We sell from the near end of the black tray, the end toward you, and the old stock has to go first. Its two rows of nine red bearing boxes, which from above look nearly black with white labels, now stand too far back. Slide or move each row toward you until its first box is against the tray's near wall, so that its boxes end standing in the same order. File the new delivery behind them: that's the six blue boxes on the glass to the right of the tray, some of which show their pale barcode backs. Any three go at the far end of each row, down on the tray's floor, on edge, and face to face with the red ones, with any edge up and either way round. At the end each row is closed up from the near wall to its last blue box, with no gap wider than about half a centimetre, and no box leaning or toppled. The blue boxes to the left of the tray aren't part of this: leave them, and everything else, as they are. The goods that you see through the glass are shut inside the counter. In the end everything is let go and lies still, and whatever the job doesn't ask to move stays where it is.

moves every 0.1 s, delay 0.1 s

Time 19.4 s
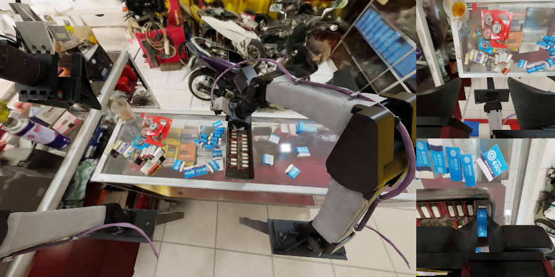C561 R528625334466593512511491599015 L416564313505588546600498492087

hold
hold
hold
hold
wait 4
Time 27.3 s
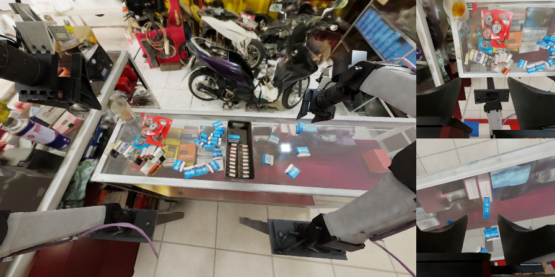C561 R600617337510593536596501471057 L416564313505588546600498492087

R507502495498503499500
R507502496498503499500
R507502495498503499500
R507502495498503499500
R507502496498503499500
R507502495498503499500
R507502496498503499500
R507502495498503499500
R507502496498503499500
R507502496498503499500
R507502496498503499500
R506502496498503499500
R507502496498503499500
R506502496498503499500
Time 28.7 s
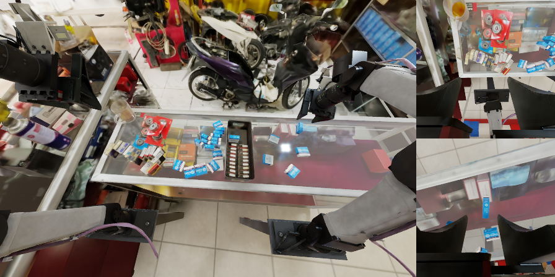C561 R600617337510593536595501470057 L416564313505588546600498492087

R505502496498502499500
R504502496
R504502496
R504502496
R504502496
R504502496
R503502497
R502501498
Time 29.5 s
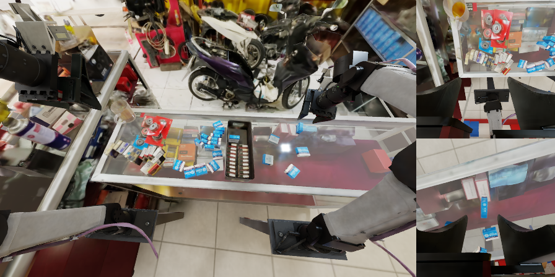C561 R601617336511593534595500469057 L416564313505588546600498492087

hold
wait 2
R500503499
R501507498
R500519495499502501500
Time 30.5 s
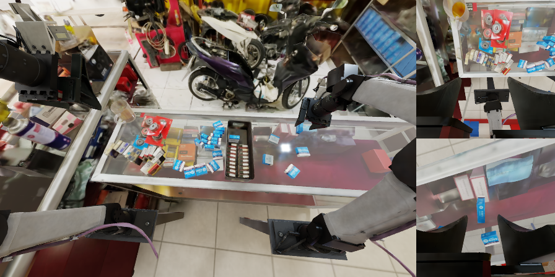C561 R601627333512594532594500466057 L416564313505588546600498492087

R500518497
R500510499
R500505500
R501497503502500499500
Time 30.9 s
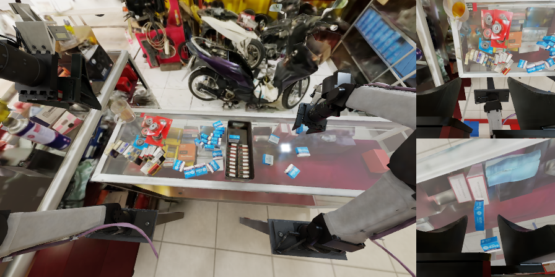C561 R601632332511594531594500466057 L416564313505588546600498492087

R501492507503500499500
R501492507503500499460
R501492507503500499460
R501492507503500499460
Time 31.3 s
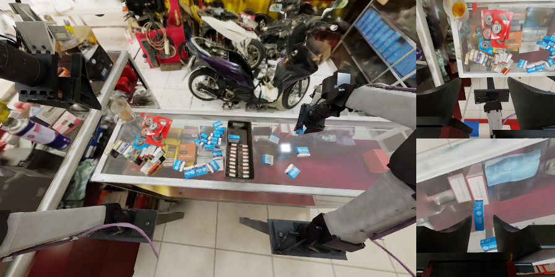C561 R601632332512594531594500466018 L416564313505588546600498492087

R501492507503500499482
R501492507503499499486
R501492507503499499486
R501493507503499499486
R501487507503499499490
R500482507503499499490
R500466507503499499490
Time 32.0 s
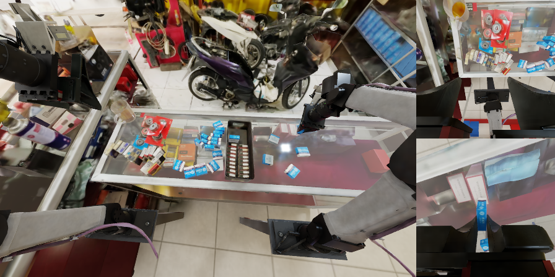C561 R601632331512595529594499465015 L416564313505588546600498492087

R500451510505499499490
R489443513507490499490
R476440513509482499490
R458447510509469499490
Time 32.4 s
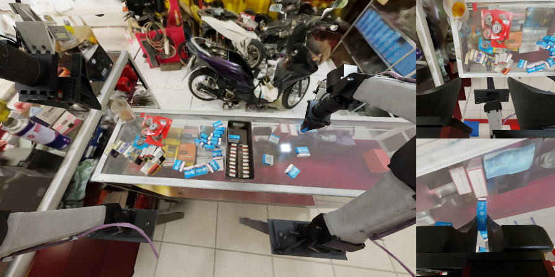C561 R600622330510596526595498469015 L416564313505588546600498492087

R441456509509459500490
R431463506508452501490
R428467504507449502490
R428466502508448503490
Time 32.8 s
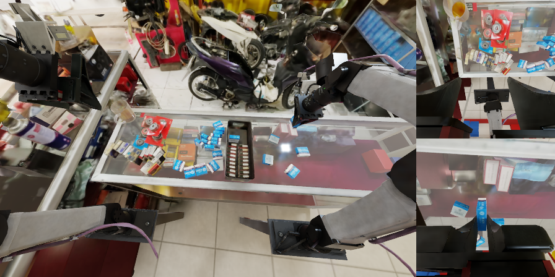C561 R581615330498596528599499510015 L416564313505588546600498492087

R428465503508447504490
R427464502509447504490
R426465502509447505490
R426469500507446505490
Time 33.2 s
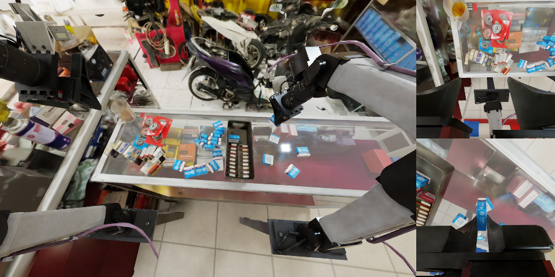C561 R560608328481595524581501558015 L416564313505588546600498492087

R426474500506446505490
R430481500505449504490
R433484499504452505490
R442487500504458505490
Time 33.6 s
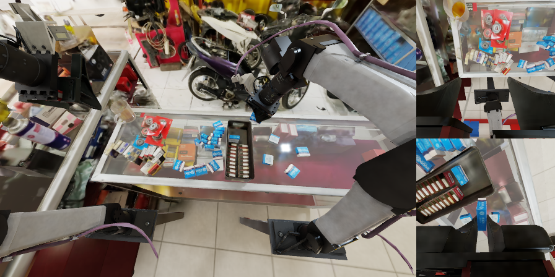C561 R539603327471595511543503590015 L416564313505588546600498492087

R449491501504464506490
R464507503504475505490
R476521504503484505490
R486524502502491504490
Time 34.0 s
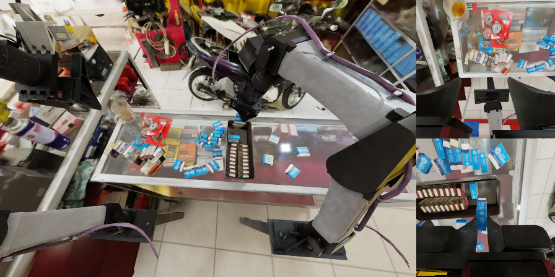C561 R528604329466594507518499598015 L416564313505588546600498492087

R491524495498494502490
R492513495498495503490
R491505496499495503490
R491503496499495503490
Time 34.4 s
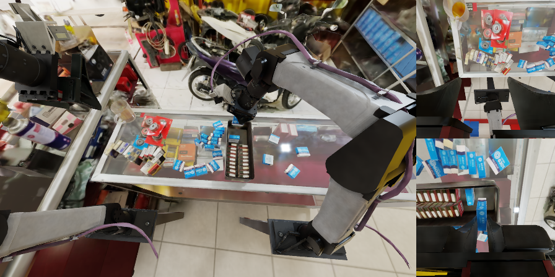C561 R528609329467594505516500599015 L416564313505588546600498492087

R491503496499496503490
R491503496499496503490
R491503495499496503490
R491503495499496503490
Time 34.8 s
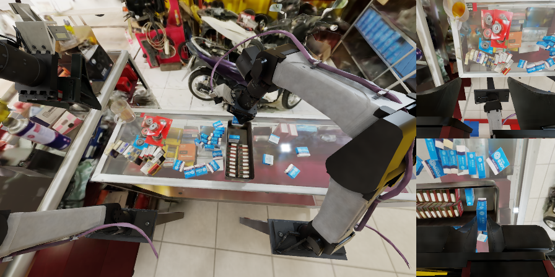C561 R528610329467594505515500599015 L416564313505588546600498492087

R491502495499496503490
R491501495499496503490
R491501495499496503490
R491501496499496503490
R491501496499496503490
R491501496499496503490
R491501496499496503490
R491501495499496503490
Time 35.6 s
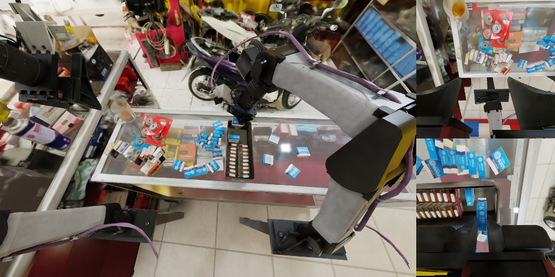C561 R528610329466594505515500599015 L416564313505588546600498492087

R492501496499497503490
R494501497499498502490
R496502497
R496502498
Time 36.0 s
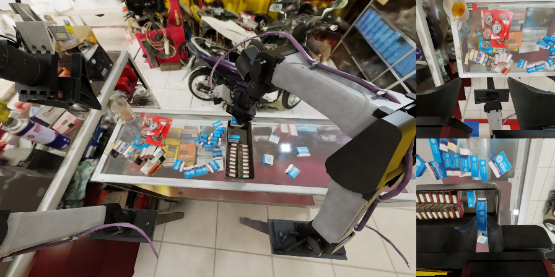C561 R527610329465593504513501599015 L416564313505588546600498492087

R497502498
R497502498
R497502498
R497502498
R497502498
R497502498
R500510498499499498490
R503518498499499496490
R506529498497499494490
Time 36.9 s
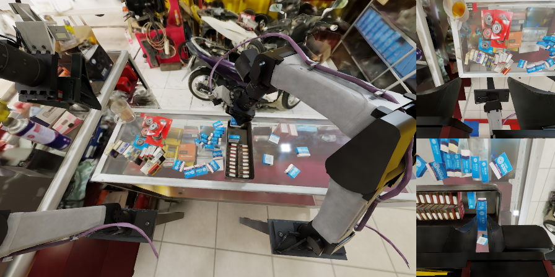C561 R526612328465593503512501599015 L416564313505588546600498492087

R509537498495499493490
R509536502492500497490
R507531505490500501490
R504523504486501503490
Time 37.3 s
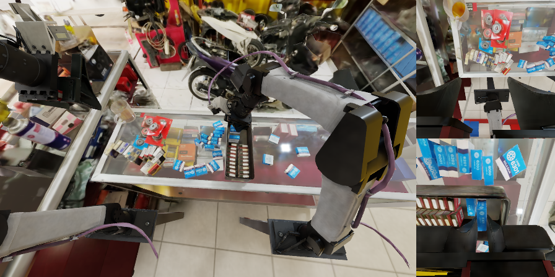C561 R527625327469595493511510599015 L416564313505588546600498492087

R503513505484501504490
R498505505487501505490
R494502503491501506490
R488496493495500506490
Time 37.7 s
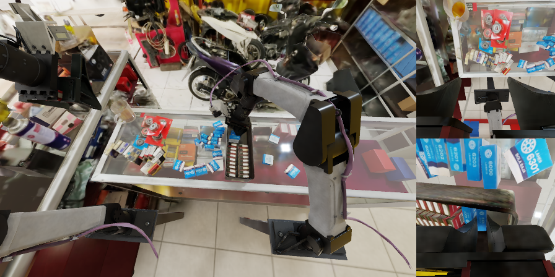C561 R528630325467591476511529595015 L416564313505588546600498492087

R483492484497499504490
R484493480498499503490
R484493476497500502490
R489492476
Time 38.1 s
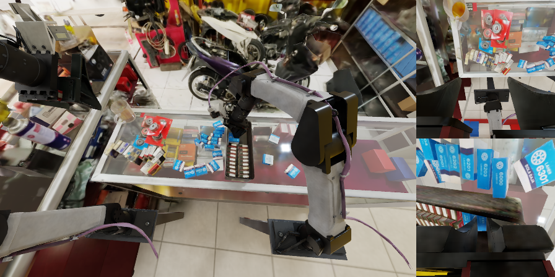C561 R524631321465590472508532594015 L416564313505588546600498492087

R493492479
R494492481
R494492482496501500490
R497493485498501499490
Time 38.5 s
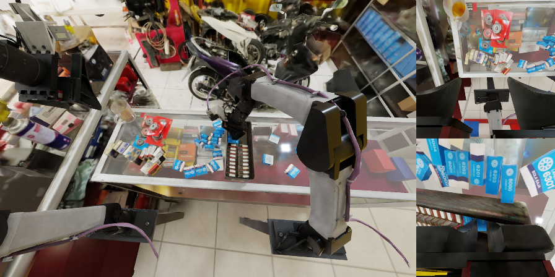C561 R524631320464590476509529595015 L416564313505588546600498492087

R499493488500501497490
R499493492505500497490
R499493496509501497490
R500492501514501497490
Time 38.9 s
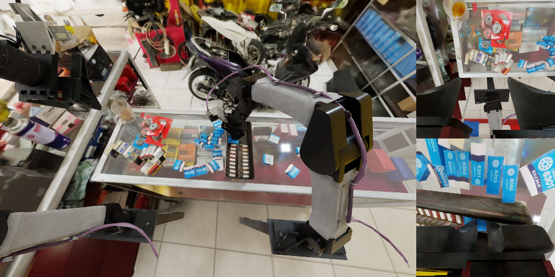C561 R524631320465592481510524597015 L416564313505588546600498492087

R501491505517501496490
R501493506517501497490
R500495507517501497490
R501501505512501497490
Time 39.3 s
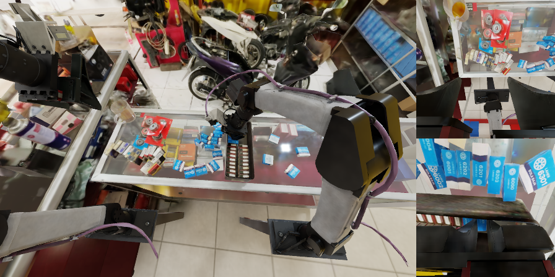C561 R524631321467594496510507599015 L416564313505588546600498492087

R501507503506501497490
R501507501503501497490
R501507501502501497490
R501507501501501498490
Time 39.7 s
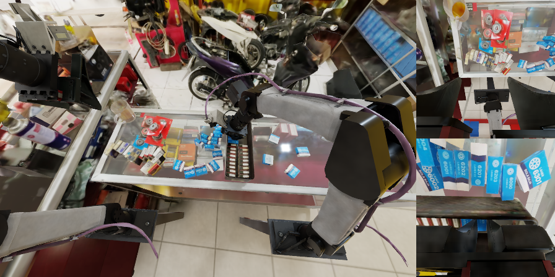C561 R524631321468595501510503599015 L416564313505588546600498492087

R501506501
R501506501
R500506501
R501506501
R501506501
R500506501501501498514
R500506501501501498513
R501506501501501498511
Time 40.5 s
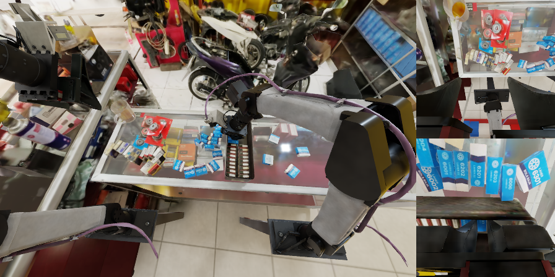C561 R523632322467595502509501600027 L416564313505588546600498492087

R503504498500501497500
R503504498499501497500
R503503498
R502498499500501498500
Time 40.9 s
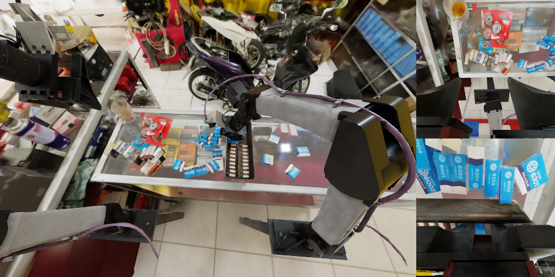C561 R524632322468595502509501600027 L416564313505588546600498492087

R502493499502501499500
R500479501505501501500
R499465501509502503500
R498447502511501504500
R497432504512501505500
R506438500509511502500
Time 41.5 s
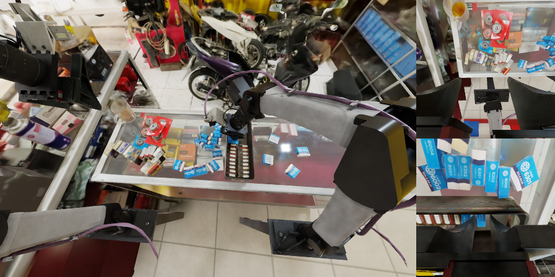C561 R524624321467594506509497600027 L416564313505588546600498492087

R513445500507521499500
R525461493504534495509
R533473489502544492509
R542483482499552490511
